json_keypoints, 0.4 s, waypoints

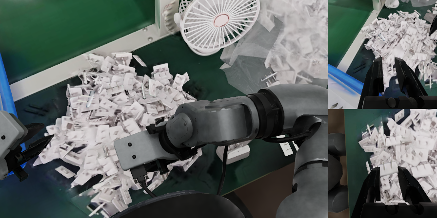R 181 10 82, -1 53 -85, 100 1 -1, 28. L 277 154 123, 33 -72 -62, -91 -43 1, 21. Camera 96 1 737, 24 -9 -97, -35 -94 0
{"right": {"points": [183.0, -53.6, 184.1, 157.3, 9.4, 82.4, 205.1, 9.7, 81.8]}, "left": {"points": [237.8, 240.2, 196.7, 258.9, 145.6, 123.0, 295.9, 162.9, 122.7]}}

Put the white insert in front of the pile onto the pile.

{"right": {"points": [200.7, -34.6, 184.3, 179.3, 28.3, 82.3, 219.8, 28.3, 81.8]}, "left": {"points": [237.9, 240.2, 196.7, 259.3, 145.6, 123.1, 295.6, 162.7, 122.8]}}
